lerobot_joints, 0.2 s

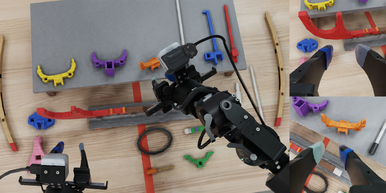R joints 23 27 -45 92 40 -13 -33, 350 -48 139, 59 37 -72, 45 -89 -9, 25. L joints 34 -21 9 103 -14 5 -5, 232 153 129, 89 -16 -43, -18 -98 0, 33. Camera 130 14 824, 26 -3 -97, -12 -99 0
{"right_j1.pos": 22.5, "right_j2.pos": 27.4, "right_j3.pos": -44.9, "right_j4.pos": 91.6, "right_j5.pos": 39.9, "right_j6.pos": -13.1, "right_j7.pos": -33.1, "right_grip.pos": 25, "left_j1.pos": 34.3, "left_j2.pos": -20.9, "left_j3.pos": 9.2, "left_j4.pos": 103.4, "left_j5.pos": -14.4, "left_j6.pos": 5.4, "left_j7.pos": -4.7, "left_grip.pos": 34}

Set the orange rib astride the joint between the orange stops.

{"right_j1.pos": 26.8, "right_j2.pos": 22.1, "right_j3.pos": -46.9, "right_j4.pos": 91.4, "right_j5.pos": 35.7, "right_j6.pos": -21.1, "right_j7.pos": -40.0, "right_grip.pos": 25, "left_j1.pos": 34.3, "left_j2.pos": -20.9, "left_j3.pos": 9.2, "left_j4.pos": 103.4, "left_j5.pos": -14.4, "left_j6.pos": 5.4, "left_j7.pos": -4.7, "left_grip.pos": 35}
